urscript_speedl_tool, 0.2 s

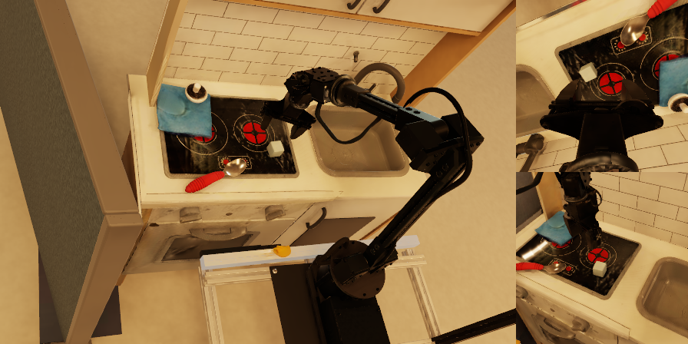R 330 746 578, 3 100 8, -99 2 13, 53. Camera 916, 31 80 51, 93 -36 0

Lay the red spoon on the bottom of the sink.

speedl(in_tool([0.149, 0.140, 0.040, -0.03, 0.12, 1.37]), a=5)
rq_move(68)
